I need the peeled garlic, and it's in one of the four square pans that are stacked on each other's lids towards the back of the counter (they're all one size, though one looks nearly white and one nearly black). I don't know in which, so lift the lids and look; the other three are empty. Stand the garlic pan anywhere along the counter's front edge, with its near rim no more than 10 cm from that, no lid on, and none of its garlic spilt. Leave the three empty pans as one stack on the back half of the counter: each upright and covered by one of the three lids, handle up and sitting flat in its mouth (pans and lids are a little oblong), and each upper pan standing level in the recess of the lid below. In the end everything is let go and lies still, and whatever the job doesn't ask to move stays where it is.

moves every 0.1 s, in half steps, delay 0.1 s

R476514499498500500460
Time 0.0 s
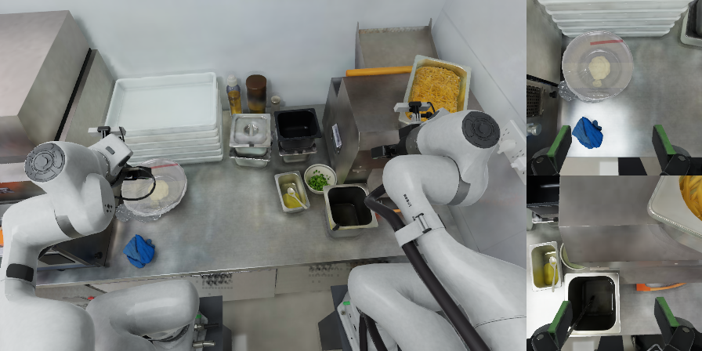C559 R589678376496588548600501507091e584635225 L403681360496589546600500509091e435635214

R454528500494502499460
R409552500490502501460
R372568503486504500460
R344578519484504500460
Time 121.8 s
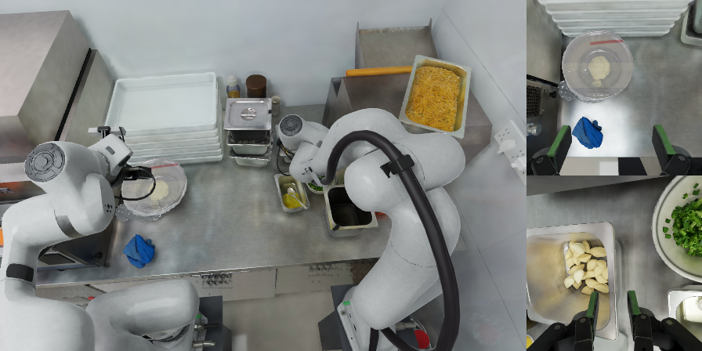C559 R532749430515591538509537407037e563620324 L403681360496589546600500509091e435635214

R501514506
R501514508
R501514508
R501516508
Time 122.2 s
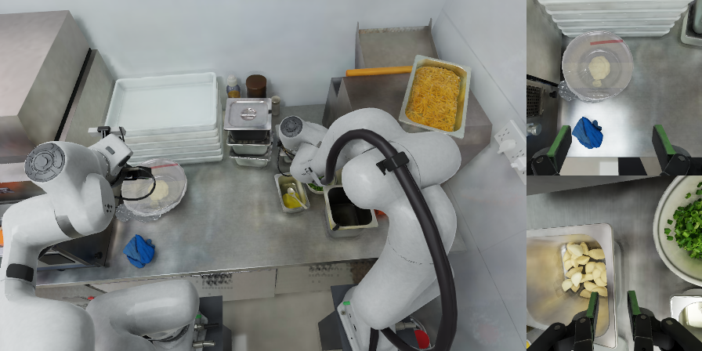C559 R532752430515591538509537407037e563621326 L403681360496589546600500509091e435635214

R501516508
R501516508
R501516508e481510508
R501518510e479512507
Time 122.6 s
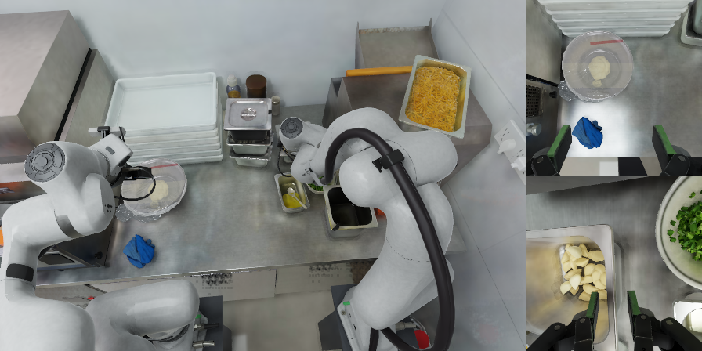C559 R533754431515591538509537407037e562622327 L403681360496589546600500509091e435635214

R499516508
R497518506
R497518506
R499518508
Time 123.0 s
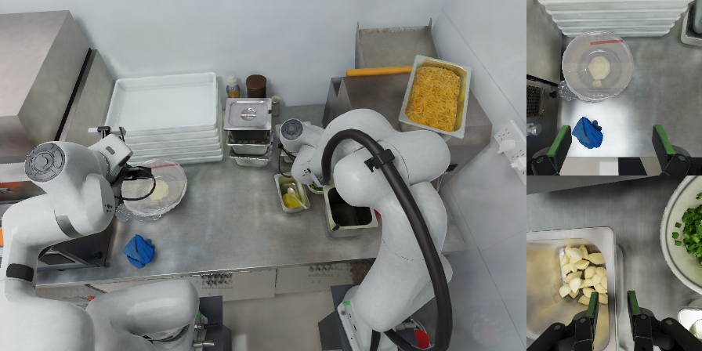C559 R534756433516591539510537408037e560624328 L403681360496589546600500509091e435635214

R499516506
R499518508
R497518508
R499520508
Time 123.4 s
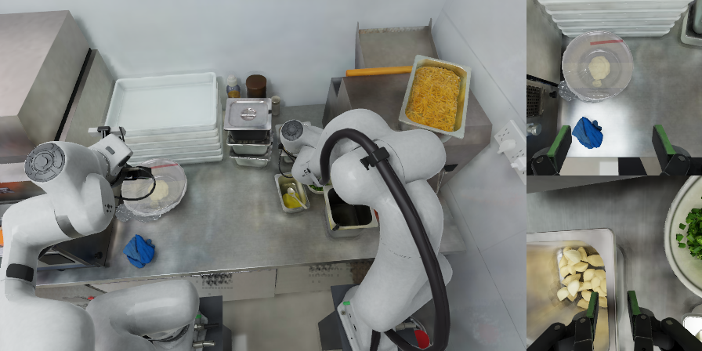C559 R534758434516591538510537408037e559625330 L403681360496589546600500509091e435635214

R497518506e479512505
R497512504e482508502
R496506501
R494502499
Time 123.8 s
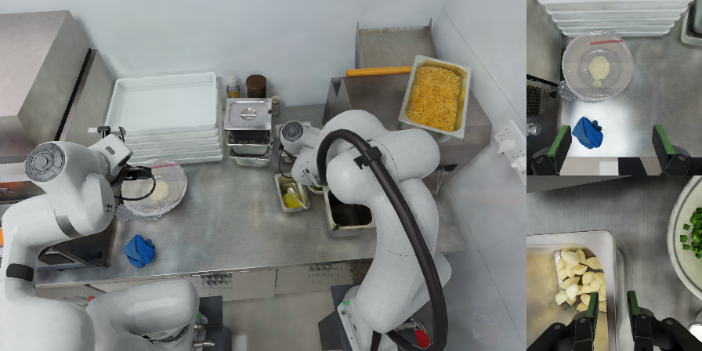C559 R534761434516591539509538408037e557627331 L403681360496589546600500509091e435635214

hold
hold
hold
hold
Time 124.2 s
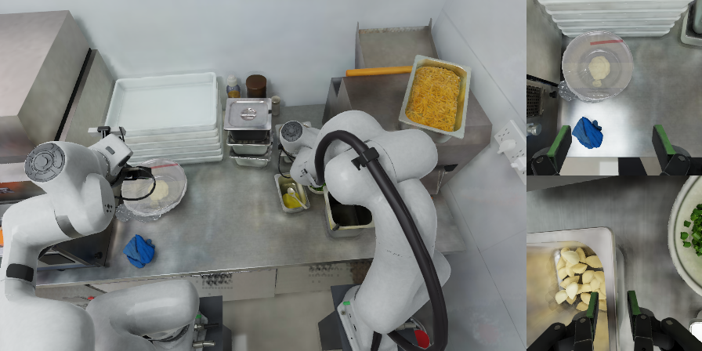C559 R534761434516591538508537408037e556627331 L403681360496589546600500509091e435635214

hold
hold
hold
R500500500500500500464
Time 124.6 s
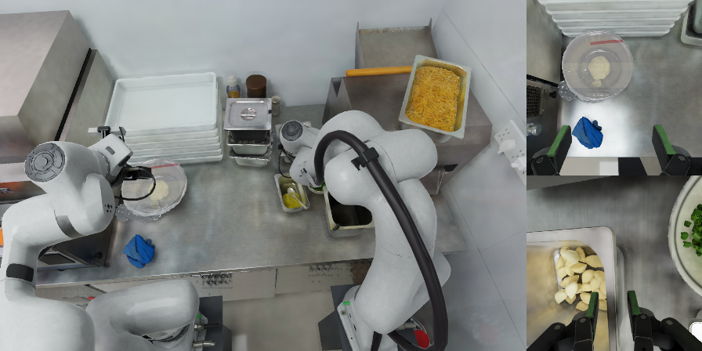C559 R534761434515591538509537408037e556627331 L403681360496589546600500509091e435635214

R502500500500500500464
R502500500500500500468
R500500500500500500477
R500500500500500500487
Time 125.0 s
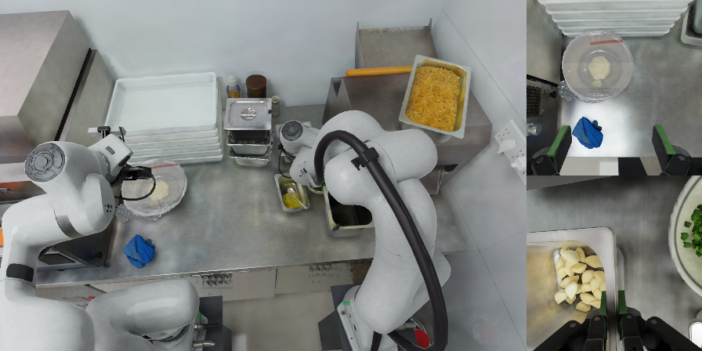C559 R534761435515591538509537408013e556627331 L403681360496589546600500509091e435635214

R500500498500500500489
R500500498500500500489
R500500498500500500489
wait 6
R500492498
R500482498
R505458495
R507432491
R513390465
R520352440
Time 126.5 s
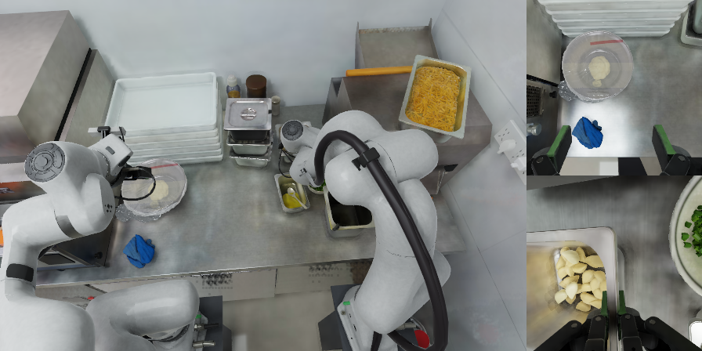C559 R534759434515591538509537408012e557626329 L403681360496589546600500509091e435635214

R524328410
R525318386
R527328360
R525340342498496500490
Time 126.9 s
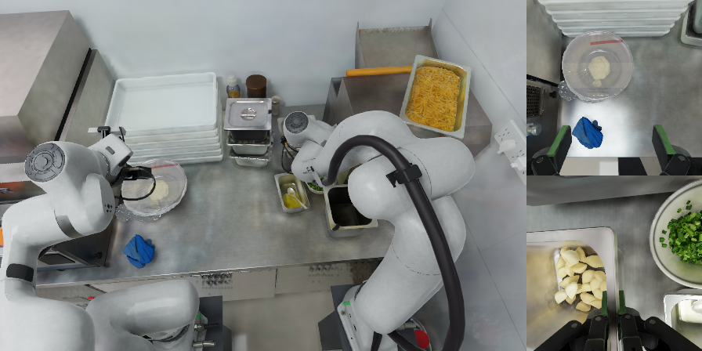C559 R536741426515591538509537408012e566616316 L403681360496589546600500509091e435635214

R526362322500492500490
R526380308500488500490
R517404302502486500490
R509420301502484500490
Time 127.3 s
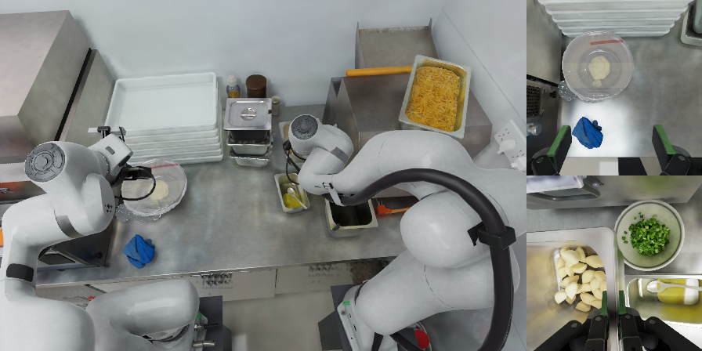C559 R537725404514592538512536408012e581609293 L403681360496589546600500509091e435635214

R492444331504474501490
R481460360504464501490
R466478394504444501490
R457490415504430501490
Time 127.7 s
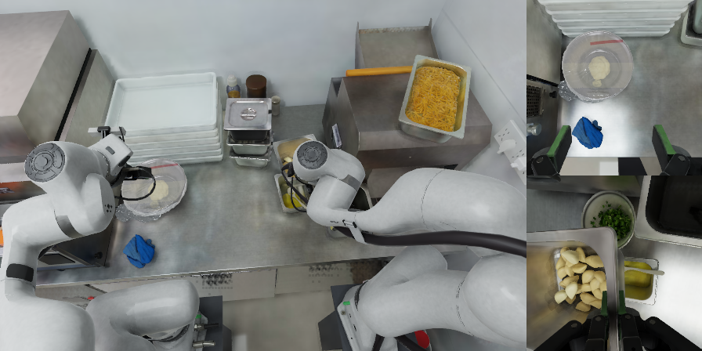C559 R534721380508592538526535410012e596611274 L403681360496589546600500509091e435635214

R440502435506420503490
R428512448505416505490
R417520459505414505490
R410526466507414505490
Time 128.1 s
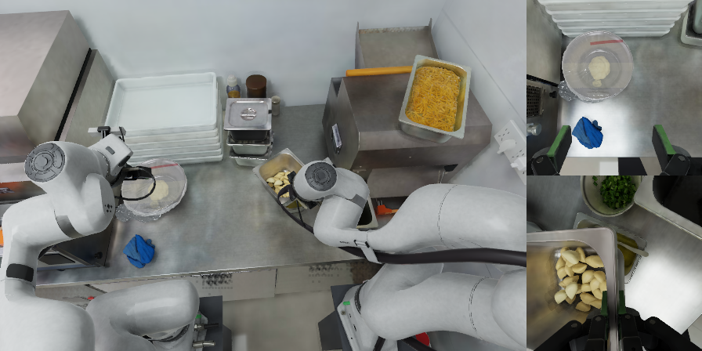C559 R524726368492592537559534427012e603613272 L403681360496589546600500509091e435635214

R405536471508412503490
R402548477508412503490
R410558480506412501490
R417564485506414501490
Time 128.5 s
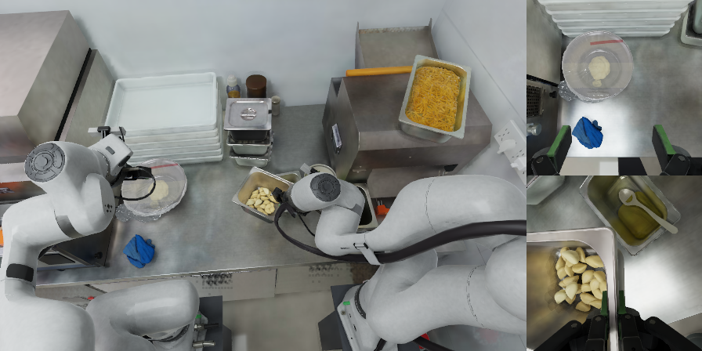C559 R511733361474592530584537460012e602611283 L403681360496589546600500509091e435635214

R427576488506424501490
R432584493508436501490
R445572503508452501490
R456558510510464499490
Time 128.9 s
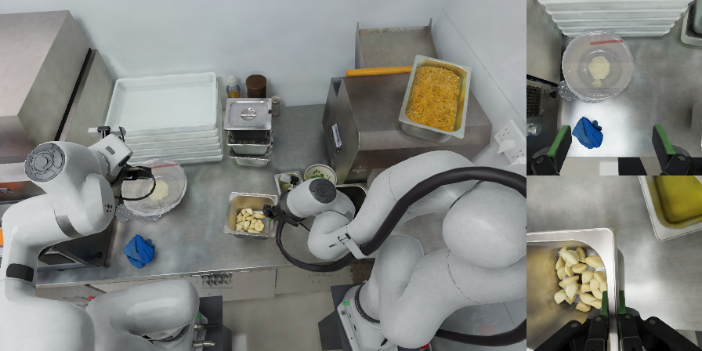C559 R503746354464592517592538493012e591610299 L403681360496589546600500509091e435635214

R467530520510476501490
R473508523510486503490
R477492523507494505490
R479484519505498505490
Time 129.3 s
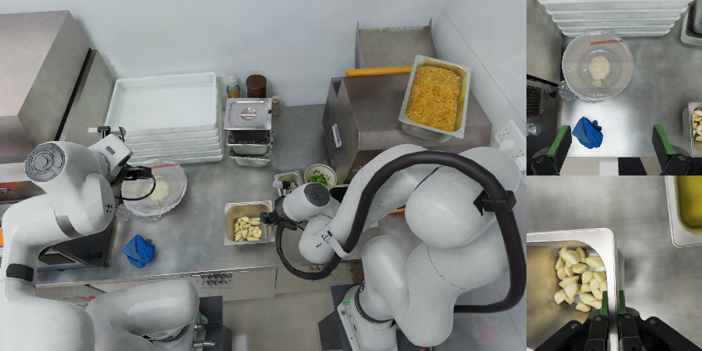C559 R500754354464592515593536505012e581611307 L403681360496589546600500509091e435635214

R479482517505498505490
R480482515503498504490
R480482515503498504490
R482484514
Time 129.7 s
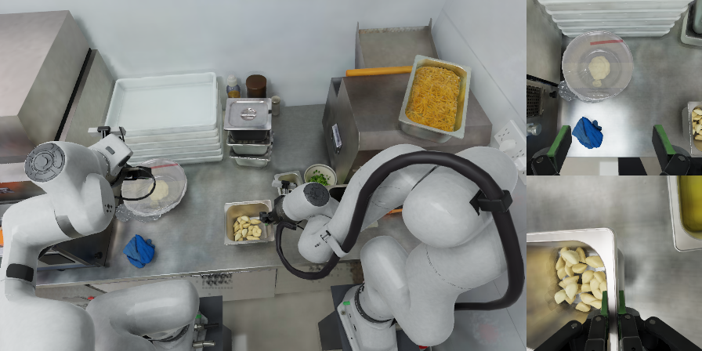C559 R500754355464592516593536506012e580611307 L403681360496589546600500509091e435635214

R487488508
R494494501
R498498498
R499498494
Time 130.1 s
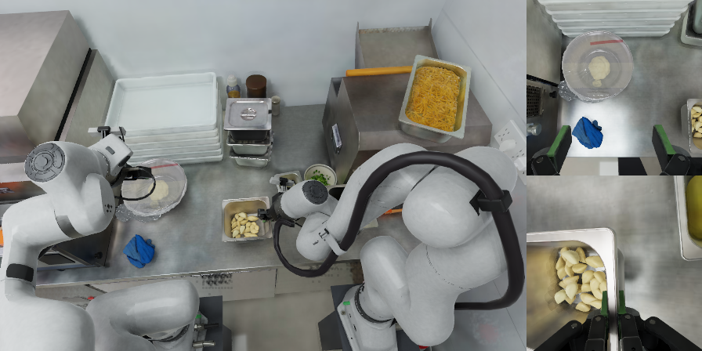C559 R498752357462591517593537507012e580611307 L403681360496589546600500509091e435635214

R499498494
R499514494
R501524494
R503528494
R503528494
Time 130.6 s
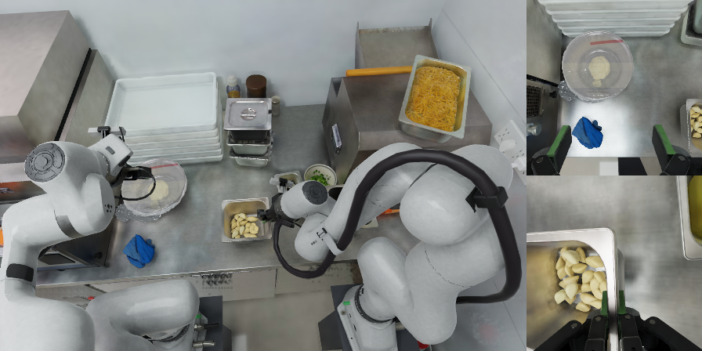C559 R498754356462591516592538506012e579612309 L403681360496589546600500509091e435635214

R502526498
R504518503
R502516502
R501514504
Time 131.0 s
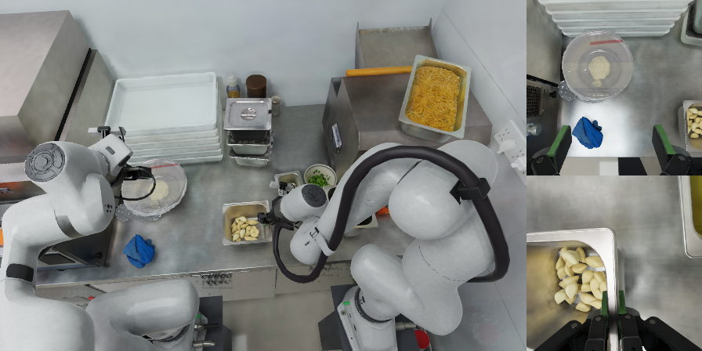C559 R498758355463592515593537506012e575613312 L403681360496589546600500509091e435635214

R499510506
R497510506
R497510506
R497506508
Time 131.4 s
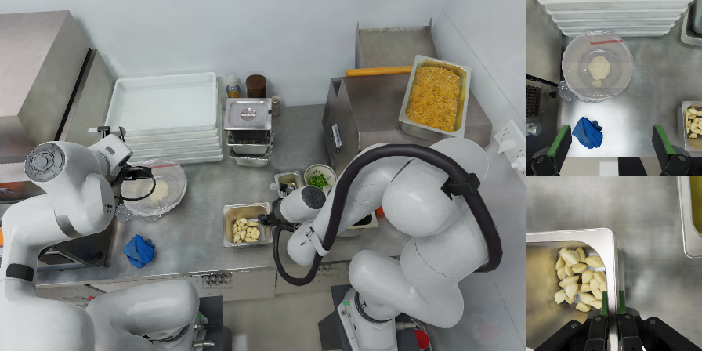C559 R498760355463592515593536506012e573614313 L403681360496589546600500509091e435635214

R497502508
R499500506
R499500506
R499500506
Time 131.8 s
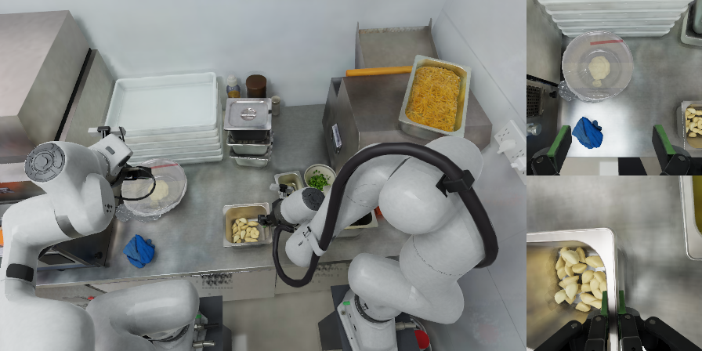C559 R498761355462591516593537506012e572614314 L403681360496589546600500509091e435635214

R499500506
R499500504
R501500504
hold
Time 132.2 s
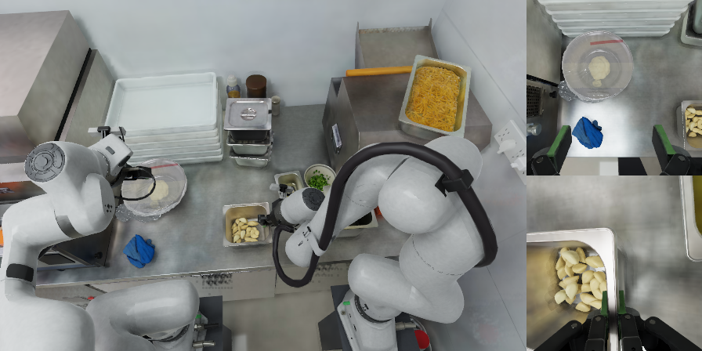C559 R498761355462591516593537507012e572614315 L403681360496589546600500509091e435635214

hold
hold
R500500502500500498534
R500500502500500498534
R500500502500500498533
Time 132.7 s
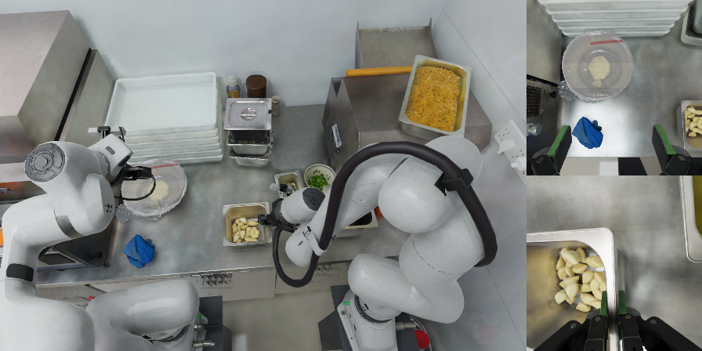C559 R498761356462591516592538507018e572614315 L403681360496589546600500509091e435635214

R502500498500500498523
R503502496500498498514
R503502496500498498505
R503502496
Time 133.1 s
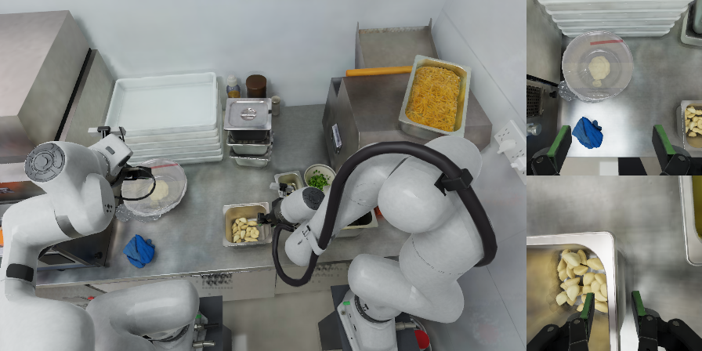C559 R498760356462591517592538507046e572614315 L403681360496589546600500509091e435635214

R503502496
R502502498
R504502499
R504500499
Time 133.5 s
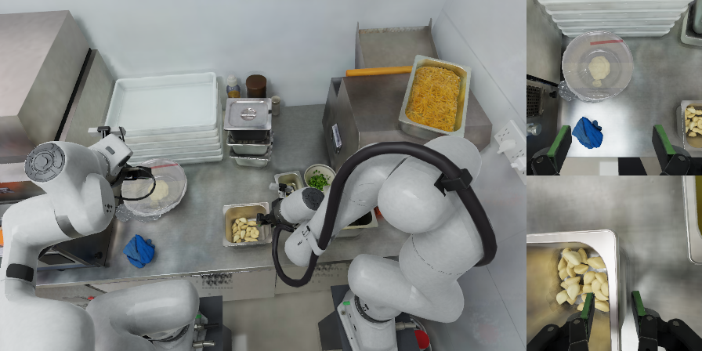C559 R497761356462591516592538507046e572614315 L403681360496589546600500509091e435635214

R504500499
R504500499
R513476496
R523452491
R538422489e606472419
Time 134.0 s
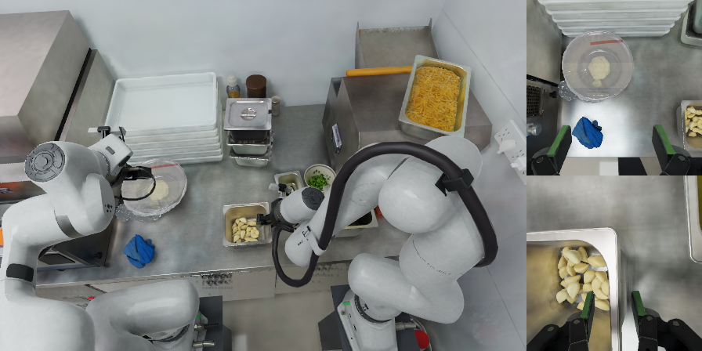C559 R497760355461591516592538508046e573614314 L403681360496589546600500509091e435635214

R554402487e653474398
R559374496501506496500e705488386
R558342506503506496500e747508376
R547306525504506499500e777528376
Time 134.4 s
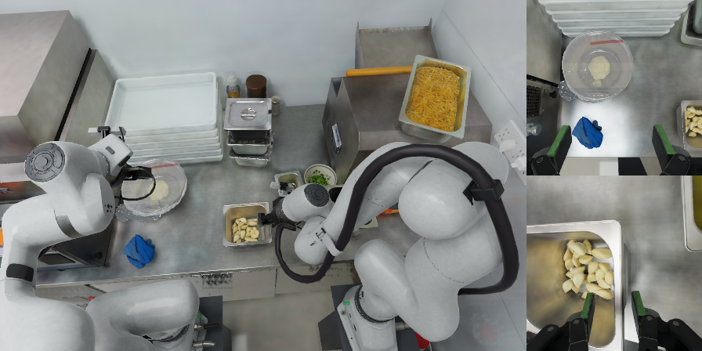C559 R499755353462592513592537508046e582612310 L403681360496589546600500509091e435635214

R540270550508506501500e791548376
R534266565514508504500e772554381
R532278575517508506500e733560392
R531334555515508510500
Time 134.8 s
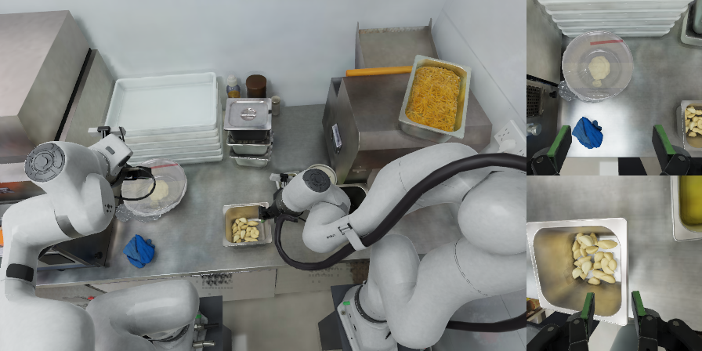C559 R501738355465593511594534508046e603614302 L403681360496589546600500509091e435635214

R522412519507506507500
R513470496
R505494491
R505502493
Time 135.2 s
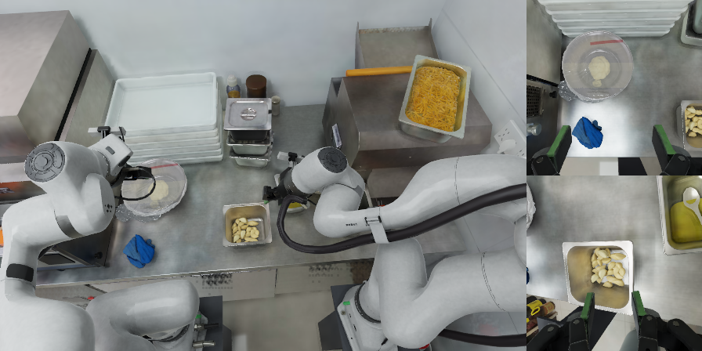C559 R503722360461591515592538507046e621619294 L403681360496589546600500509091e435635214

R504500497
R506500499
R506498501
R504498501
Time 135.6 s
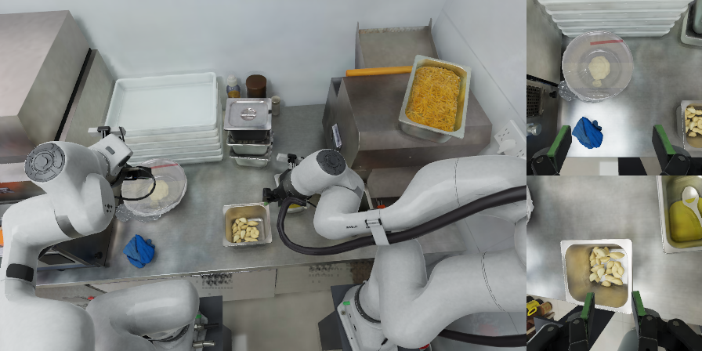C559 R504723359463591516593537508046e620619294 L403681360496589546600500509091e435635214

hold
hold
hold
hold
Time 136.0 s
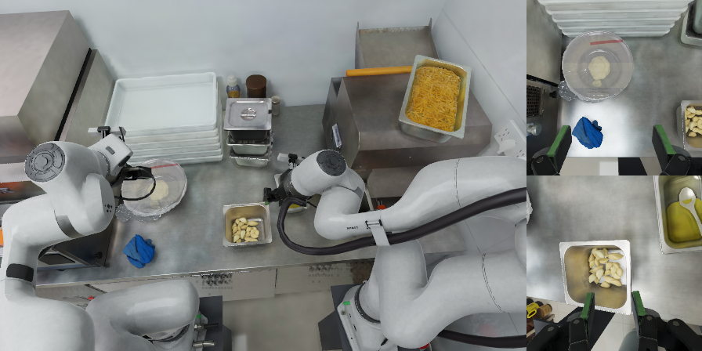C559 R504722359463591517593536507046e620619293 L403681360496589546600500509091e435635214

hold
hold
hold
hold
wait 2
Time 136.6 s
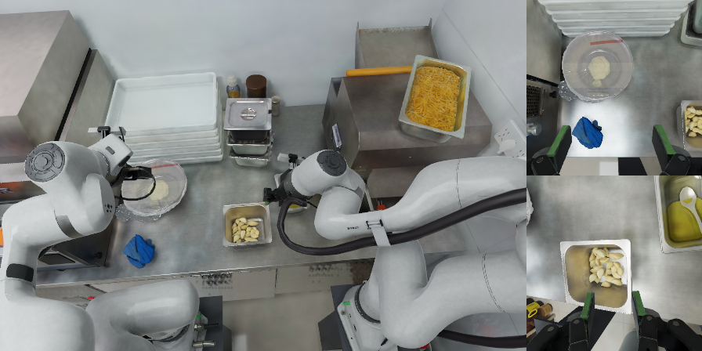C559 R504722359463591516593537507046e621619293 L403681360496589546600500509091e435635214

hold
hold
hold
hold
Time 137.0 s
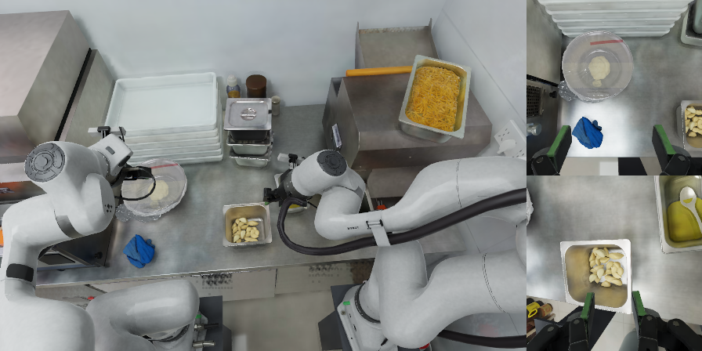C559 R504722359463591516593537507046e621619293 L403681360496589546600500509091e435635214

done
